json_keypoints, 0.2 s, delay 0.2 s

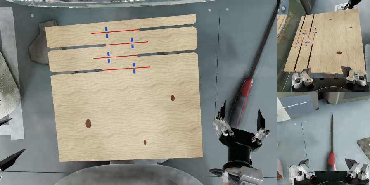R 371 -309 107, 64 -17 -75, -29 -96 -2, 85. L 366 174 345, 30 -58 -76, -95 -18 -24, 70. Camera 529 -159 954, -13 13 -98, -4 -99 -12
{"right": {"points": [294.1, -287.7, 196.5, 386.2, -258.5, 108.2, 356.4, -358.8, 106.0]}, "left": {"points": [329.3, 243.7, 435.5, 322.8, 165.9, 333.8, 408.5, 182.2, 355.7]}}

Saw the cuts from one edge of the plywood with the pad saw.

{"right": {"points": [294.4, -283.6, 178.9, 385.6, -257.9, 88.7, 353.1, -357.0, 87.9]}, "left": {"points": [333.0, 240.1, 431.1, 324.7, 165.1, 328.5, 406.6, 178.4, 347.6]}}
